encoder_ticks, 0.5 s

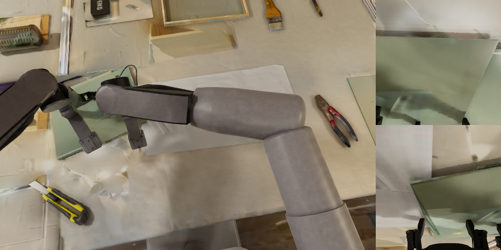R joints 96 -4 -106 -63 -24 -19 61, 549 124 21, 51 10 -86, -10 99 6, 70. L joints -109 46 120 -86 18 -24 -59, 549 267 21, 38 9 -92, -34 94 -5, 70. Camera 155 -11 700, 37 -5 -93, -17 -99 -1
3142,2001,845,1334,1779,1835,2743,70,807,2569,3418,1070,2257,1771,1380,70

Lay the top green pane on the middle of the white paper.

3141,1999,844,1335,1777,1838,2740,70,807,2569,3418,1070,2257,1771,1380,70
